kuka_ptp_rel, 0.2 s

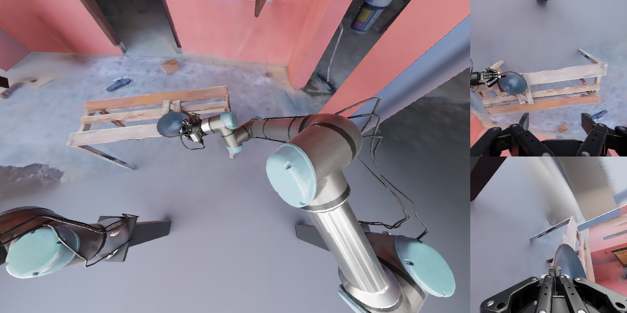R joints 129 -28 74 -189 -49 89, 486 284 480, 6 89 -45, 45 38 81, 5. L joints 72 -127 111 -102 -82 -16, 367 564 861, 49 0 -87, -1 100 0, 88. Camera 104 -18 1069, 40 2 -92, 3 -100 -1

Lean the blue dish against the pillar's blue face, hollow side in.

R: PTP_REL {A1 0.02, A2 -3.87, A3 3.86, A4 0.32, A5 -1.23, A6 0.22}
R: GRIP(0.0)
